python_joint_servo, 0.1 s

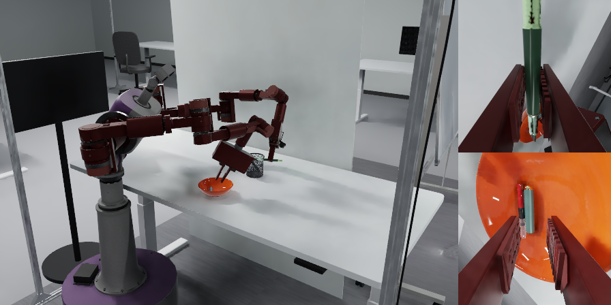R joints 39 105 -11 -44 123 105 -39, 390 -1 75, -48 -10 -87, 87 11 -49, 19. L joints -38 78 -8 -52 -122 83 -34, 608 84 145, -17 -58 -80, -5 -80 59, 10. Camera 602 -1715 827, -9 93 -34, 99 10 0
right.servo_j([0.674, 1.824, -0.192, -0.762, 2.144, 1.830, -0.680])
right.gripper.move(0.019)
left.servo_j([-0.667, 1.354, -0.133, -0.906, -2.123, 1.452, -0.601])
left.gripper.move(0.010)

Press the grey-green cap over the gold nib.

right.servo_j([0.651, 1.819, -0.201, -0.784, 2.143, 1.815, -0.658])
right.gripper.move(0.017)
left.gripper.move(0.000)
